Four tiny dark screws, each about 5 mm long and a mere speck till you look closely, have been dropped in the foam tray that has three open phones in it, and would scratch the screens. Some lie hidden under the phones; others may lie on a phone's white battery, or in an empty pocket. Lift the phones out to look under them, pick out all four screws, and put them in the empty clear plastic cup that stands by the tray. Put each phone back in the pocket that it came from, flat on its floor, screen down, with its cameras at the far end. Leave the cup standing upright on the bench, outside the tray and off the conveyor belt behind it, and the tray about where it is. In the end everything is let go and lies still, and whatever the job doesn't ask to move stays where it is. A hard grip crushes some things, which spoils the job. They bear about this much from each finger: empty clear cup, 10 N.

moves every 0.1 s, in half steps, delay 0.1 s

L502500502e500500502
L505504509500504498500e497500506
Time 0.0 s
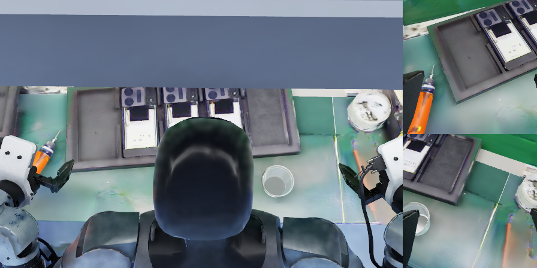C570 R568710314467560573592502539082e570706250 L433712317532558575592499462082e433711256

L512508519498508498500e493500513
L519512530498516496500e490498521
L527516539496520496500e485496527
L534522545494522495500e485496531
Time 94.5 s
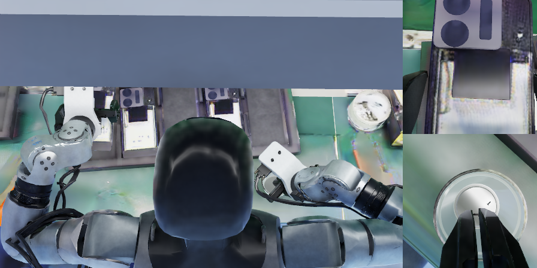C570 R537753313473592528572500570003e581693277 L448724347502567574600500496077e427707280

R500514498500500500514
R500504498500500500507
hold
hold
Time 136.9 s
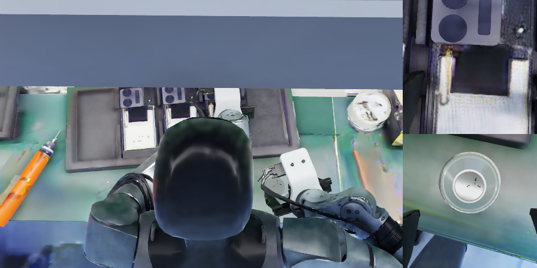C570 R541739307487588546596501526081e580695260 L512758356495582557600501507081e475717305

L498470500
L498438500
L500444500
L500472500
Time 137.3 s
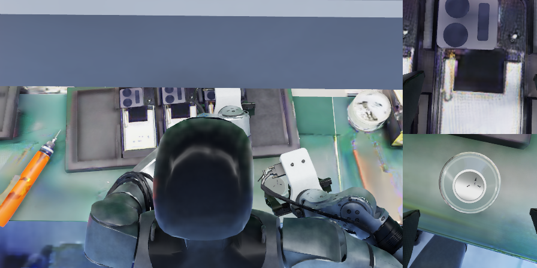C570 R541739307487588546596501526081e580695260 L512753356495582557600501507081e475717306

L498494500
hold
hold
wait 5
L478474498508508501500
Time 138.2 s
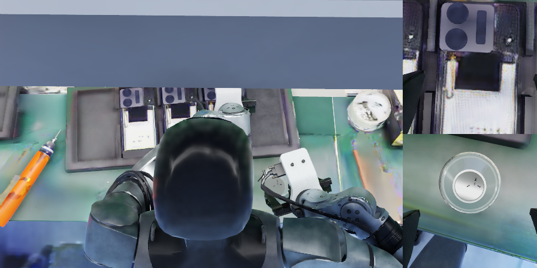C570 R541739307487588546596501526081e580695260 L512751356495582557600501507081e474717306

L456450498516516499500
L444432495520522498500
L451424491520526496500
L451424491520524496500
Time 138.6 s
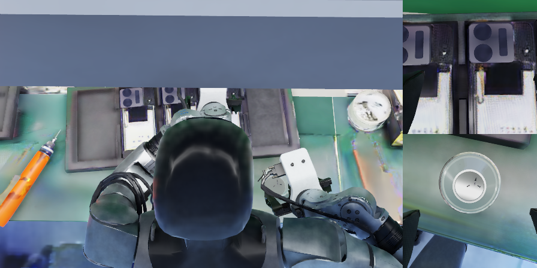C570 R541739307487588546596501526081e580695260 L503742356500577564600502499081e466718306

L447426491520524496500
L469452493512516497500
L488478495506508497500
L502498496
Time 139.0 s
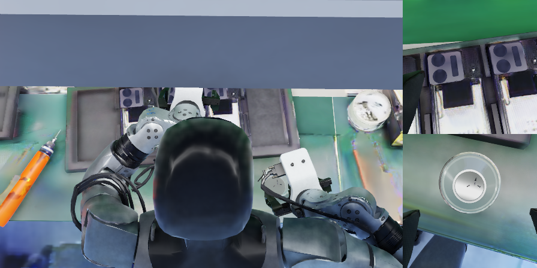C570 R541739307487588546596501526081e580695260 L495731355508569572599502487081e455716305

hold
L496504502
L496504502
L496504502
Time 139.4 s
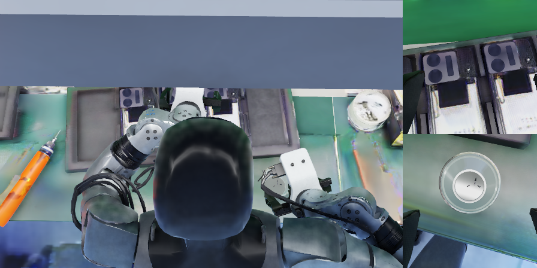C570 R541739307487588546596501526081e580695260 L496731355510569572599500486081e455717305

L496504500
hold
hold
hold
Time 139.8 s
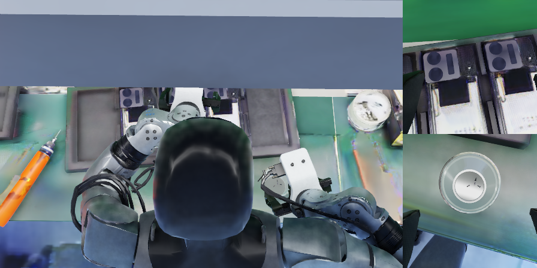C570 R541739307487588546596501526081e580695260 L496732355510569571599500486081e455717305

hold
hold
hold
hold
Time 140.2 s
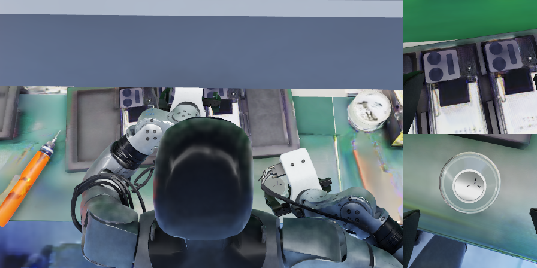C570 R541739307487588546596501526081e580695260 L496732355510569572599500486081e455717305

hold
hold
hold
hold
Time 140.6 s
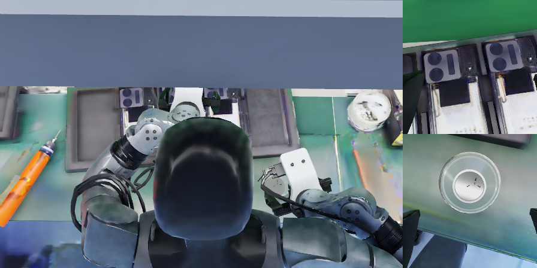C570 R541739307487588546596501526081e580695260 L496732355509569572599500487081e455717305

hold
hold
hold
hold
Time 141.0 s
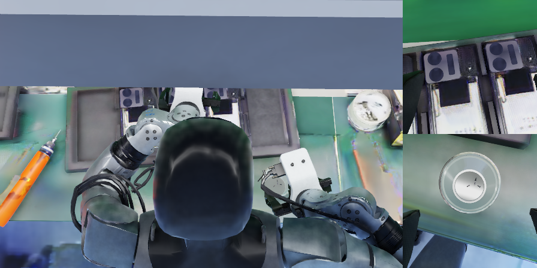C570 R541739307487588546596501526081e580695260 L496732355509569572599500487081e455717305

done
